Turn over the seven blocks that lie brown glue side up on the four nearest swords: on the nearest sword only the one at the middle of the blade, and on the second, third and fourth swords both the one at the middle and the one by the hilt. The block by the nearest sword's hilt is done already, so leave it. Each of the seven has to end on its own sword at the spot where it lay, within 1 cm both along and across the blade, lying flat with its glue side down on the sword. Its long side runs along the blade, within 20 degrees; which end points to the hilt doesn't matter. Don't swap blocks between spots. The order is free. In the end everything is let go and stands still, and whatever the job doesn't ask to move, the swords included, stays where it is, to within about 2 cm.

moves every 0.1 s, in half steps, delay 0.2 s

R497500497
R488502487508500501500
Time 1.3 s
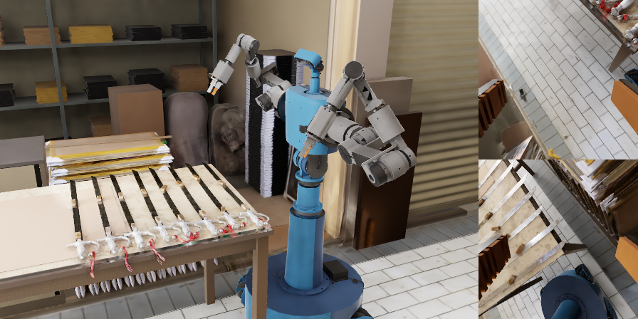C520 R466615813449584480523536591068 L549616585450585482524534591068

R477506468516496502500
R469512450520492503500
R463520431524490504500
R461532409528484504500
R466548390531478503500
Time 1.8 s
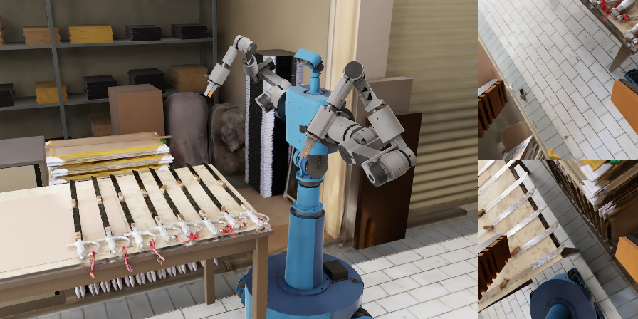C520 R461617805448585487517525595068 L549616585450585482524534591068

R476566372531472503500
R491584354526464503500
R512598343523460500500
R537608341520458497500
R561614343515454495500
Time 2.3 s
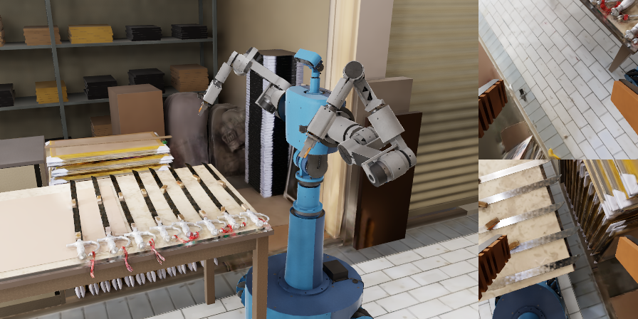C520 R455634772448585495490500600068 L549616585450585482524534591068

R583614354509454493500
R598604370505458491500
R602590388502464490500
R596570411500470489500
R576550438501478492500
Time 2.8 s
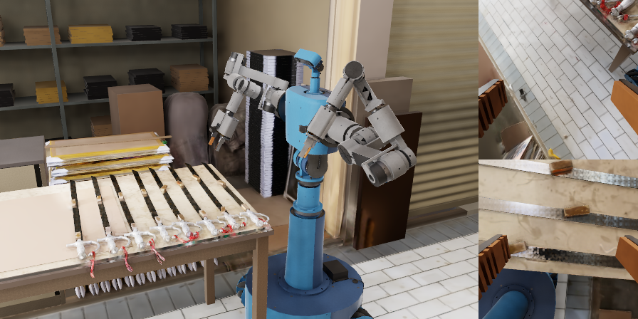C520 R475662734458589484452493587068 L549616585450585482524534591068

R545528465499486496500
R517510487
hold
hold
hold
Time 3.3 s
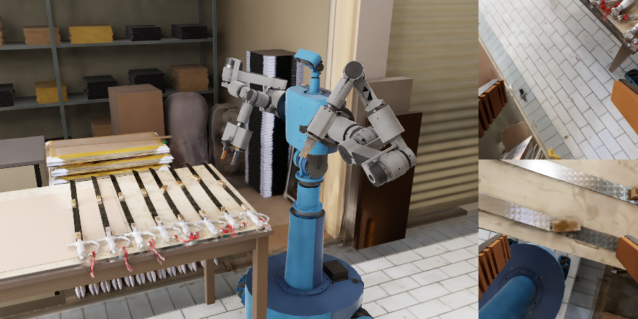C520 R488671722465591478439496579068 L549616585450585482524534591068

hold
L497500501501502498500
L492504505501508496500
L483506511503516492500
L474510518505524487500
L466514524506530483500
L457518529509534482500
L449522535511540483500
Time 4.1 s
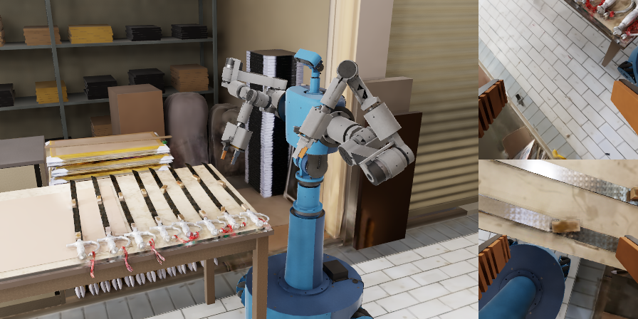C520 R488671722465591478439496579068 L544618588456589493543528586068

L443528541512544483500
L436534547516546485500
L431540554520548486500
L428546559524546487500
L424552562526546492500
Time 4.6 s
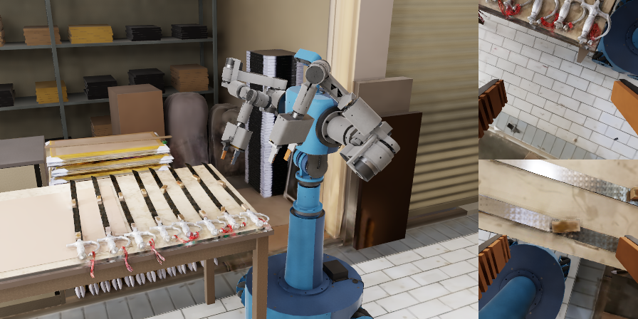C520 R488671722465591478439496579068 L530624598470594517575512565068

L423560566529544496500
L424566568530540498500
L425570571529536502500
L430576570530532505500
L435578568530528506500
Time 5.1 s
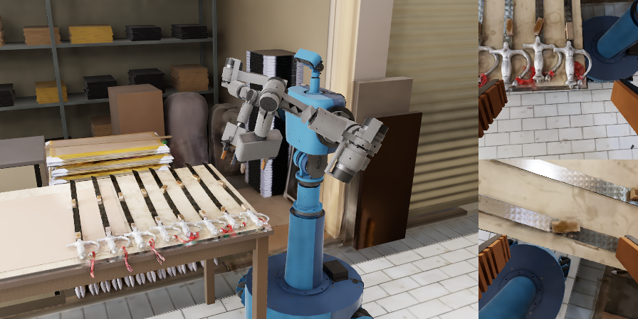C520 R488671722465591478439496579068 L510639615488586549595497530068

L442578566529522508500
L449578564527518508500
L457574559523514508500
L464568553520512509500
L471560545516508508500
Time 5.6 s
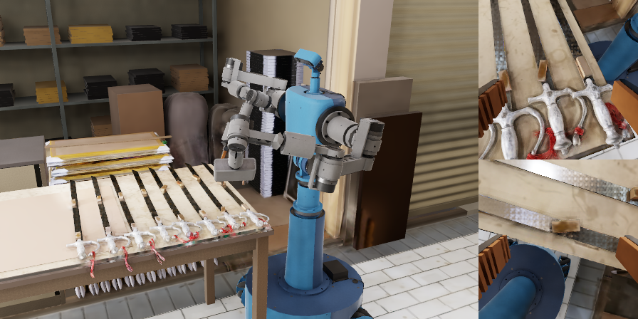C520 R488671722465591478439496579068 L494660632495570571600501506068

L480548537512504507500
L486536527511504506500
L492522516506502502500
L497508508
hold
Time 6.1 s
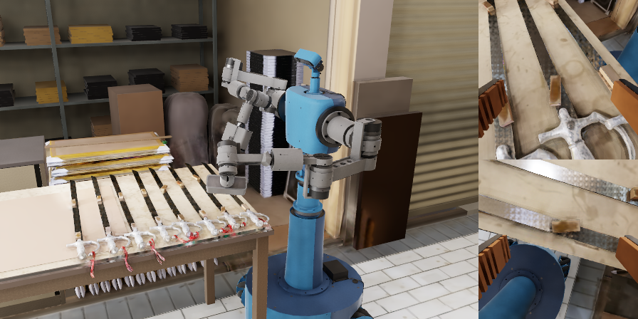C520 R488671722465591478439496579068 L488672641495560580600507500068

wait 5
R496510501499500502495 L498510506501500498495
R492520499497498503495 L496518511501498498495
R492526497494498504492 L497522514501498498492
R492526499496498505492 L497522514499498497492
R492526499497498503493 L495522513499498497492
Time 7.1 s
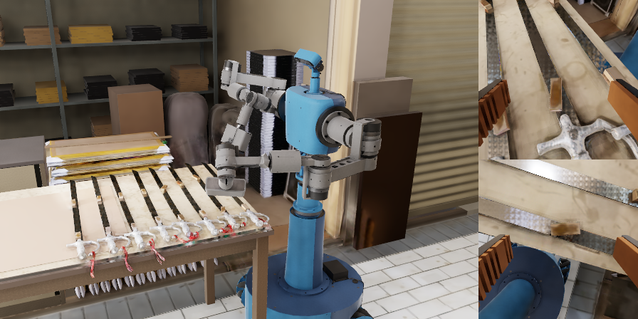C520 R487674722463590476439496579063 L488675644496560580600506501062

R490526498497498503495 L495522513499498497492
R492526499497498503500 L498520512501498496492
R494524498497498503500 L498518510501498498492
R494514498 L497512508499498497492
R496512501497498501500 L498510506499498497492
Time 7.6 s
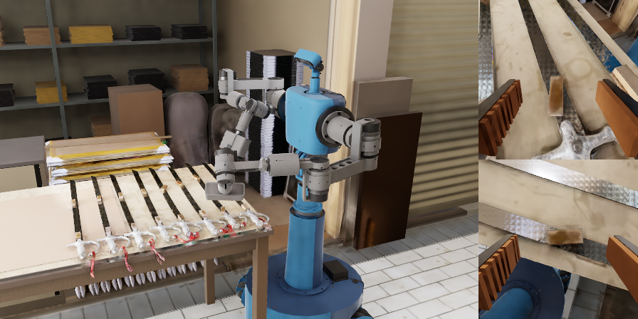C520 R485681721460587472438497578056 L487681647495560580600504503045

R494516500497498503500 L497512508500498500492
R496516501 L497512508500500500492
R496514499497498501500 L498510506501500498492
R496512499 L498508506501500498494
R498510499 L501508504
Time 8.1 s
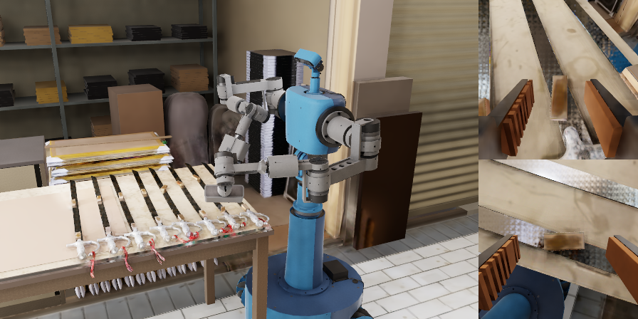C520 R483684721459586470437497577055 L486684648495560580600503505031

R496510499499500502500 L501508504
R496510499499498504500 L499506504500498500500
R498506499 L499504502
R499506502 L499504502
R498506499 L499504502
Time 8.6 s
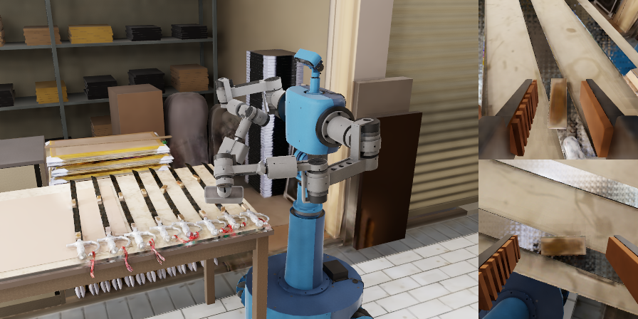C520 R483687721458585468436497577055 L486685650495560580600502504027

R498506499498500499500 L499504502
R498504499 L499504502499500497500
R497504501 L499504504
R497506501499500502500 L499504504
R498506499 L499504502
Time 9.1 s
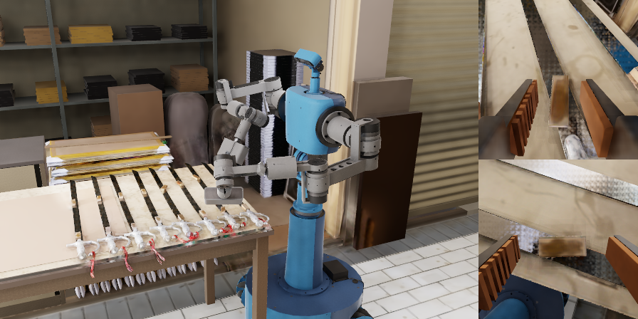C520 R482688721458585467436498577055 L485686650495561579600501505027

R500504500 L499504502
R500504500 L499504502
R498504499499498502500 L499504502
R498504499 L499504502
R498506499 L499504502500498500500
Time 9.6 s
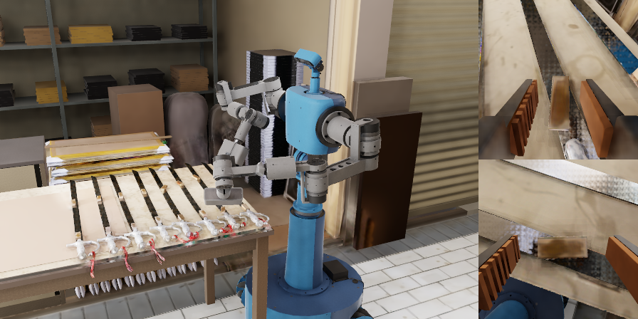C520 R482689721458584467436498577055 L485687651495561579600501505027

R500506500 L499504502
R500504500 L500504500
R500504500 L501506498
R500504500 L500506500
R500504500 L500504500
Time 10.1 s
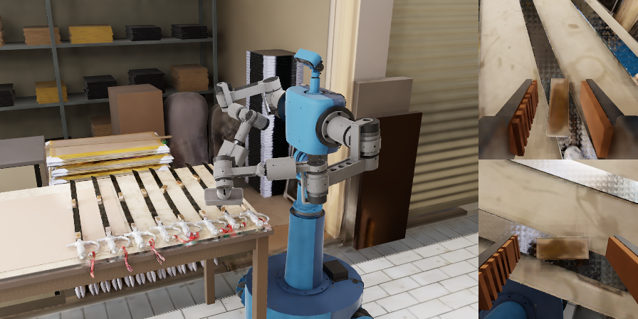C520 R482690721457584466435498576055 L485688652495561579600501505027

R500506500 L500504500
hold
hold
hold
hold
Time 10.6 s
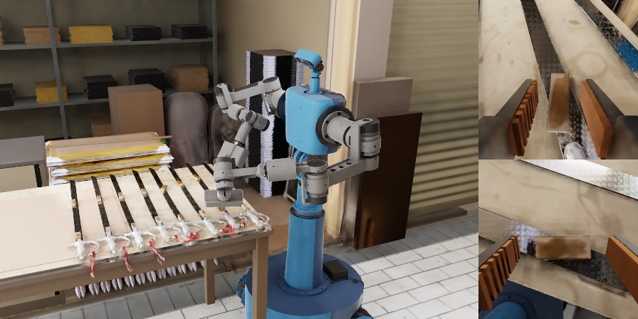C520 R482691720457584466435498576055 L485689651495561579600500506027

L500502500
R501502498 L500504500
R501504498498502499500 L502504501500502500500
R501504498 L502504501
R501506498 L502506501501502498500
R501506498 L500506500
R501504498500502500500 L501504503500504500500
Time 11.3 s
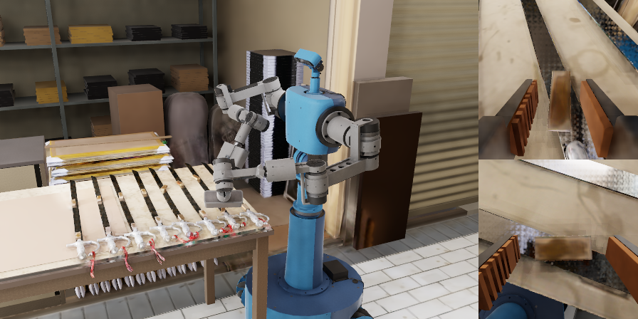C520 R482692720457584466436498577055 L485690651495561579600501505027

R501504498 L502504501
R501504498 L502504501
R500506500500502500500 L502506501
R500504500 L500506500
R500504500 L500504500
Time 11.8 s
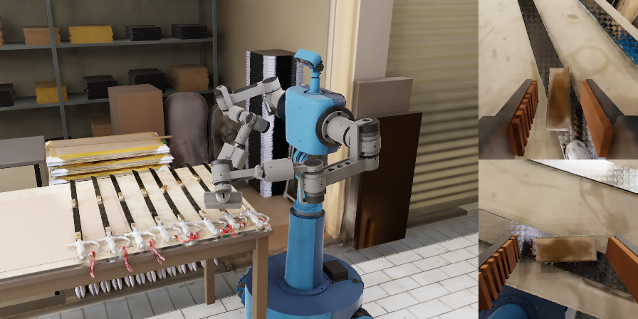C520 R482693720457584466437498577055 L486691651497560580600500503027

R500504500 L500504500
R501506498 L500506500
R501506498 L502506501
R500504500 L502504501
hold
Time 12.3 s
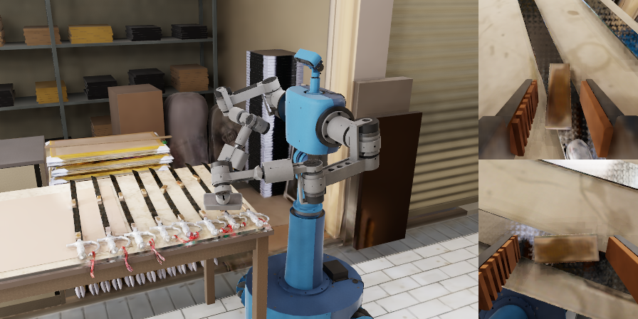C520 R482694720457584467437498578055 L486693651497561580600500503027

hold
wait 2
R500502500500500500495 L500500500500502500495
R500502500500500500495 L500500500500502500495
R500500500500500500492 L499500502500500500492
R500500500500500500492 L500500500500500500492
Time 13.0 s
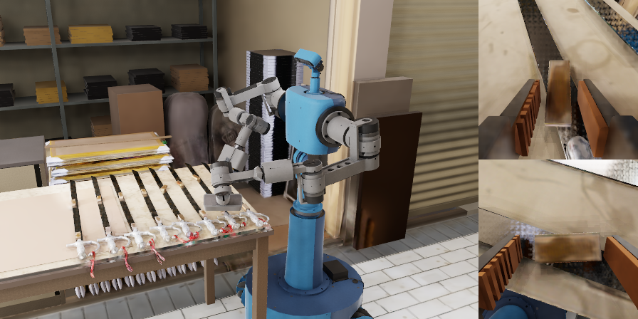C520 R482695720457584467437498578052 L485693651497561580600500503023

R500500500500500500492 L500500500500500500492
R502500501500500500492 L500500500500500500493
R500500500500500500492 L500500500500500500494
R500500500500500500492 L500500500500500500495
R500500500500500500492 L500500500500500500495
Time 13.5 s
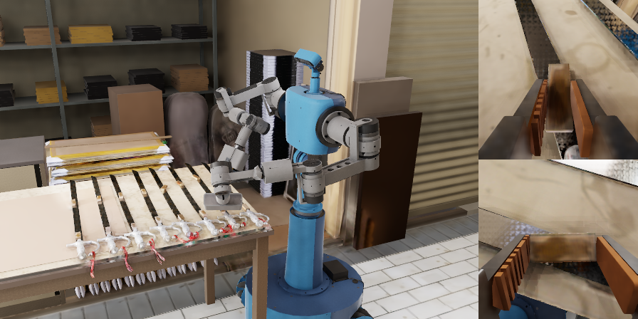C520 R482695720457584467437498578041 L486693652498561580600500502014

R500500500500500500495 L500500500500500500506
R500500500500502500506
hold
hold
hold
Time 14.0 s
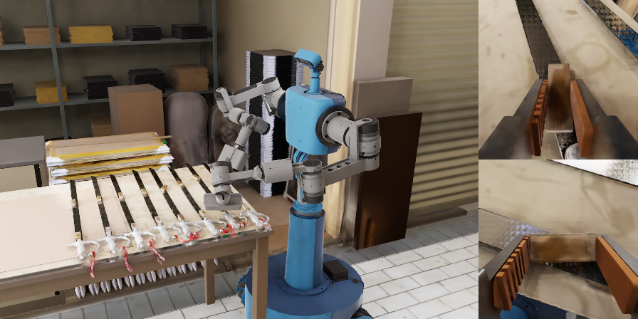C520 R482695720456584467437498578040 L486693652498561580600500503014

hold
R499494502499506497500 L500494500499496496500
R497486501495512496500 L500486500502492490500
R497486501491522495500 L501486498501490485500
R497492503490528492500 L500488500501486481500
R495494502488530491500 L500490500499484478500
R495496502488534491500 L503492499500482477500
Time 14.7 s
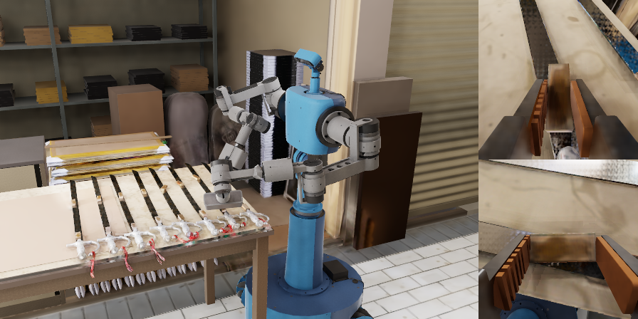C520 R481693720456584469448505585040 L486691652498560580599491509014

R497498503488534491500 L503492499501480475500
R497496503486534493500 L501492498501480475500
R495496502486534493500 L501492498501482475500
R495496502488534493500 L503492499501482475500
R495496502486534493500 L502490501500482477500
